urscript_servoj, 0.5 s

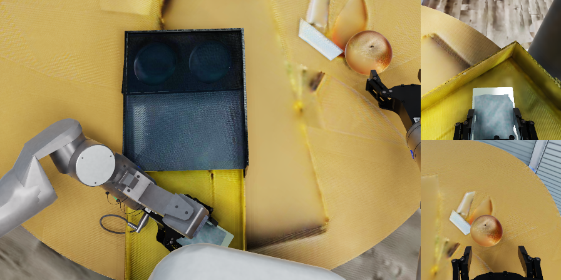R joints -8 13 2 -126 7 62 8, 463 -230 129, 80 14 -58, 16 -99 -2, 70. L joints -11 53 47 -116 -1 9 -67, 185 55 19, -30 -64 -71, -90 43 -1, 58. Camera 73 23 1046, 26 3 -96, 12 -99 0
servoj([-0.1412, 0.2294, 0.0417, -2.1982, 0.1238, 1.0790, 0.1470]) # right
rq_move(0) # right
servoj([-0.1990, 0.9204, 0.8194, -2.0257, -0.0133, 0.1651, -1.1770]) # left
rq_move(46) # left

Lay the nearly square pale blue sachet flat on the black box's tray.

servoj([-0.2277, 0.9564, 0.7685, -2.0847, -0.0807, 0.2334, -1.2182]) # left
rq_move(87) # left
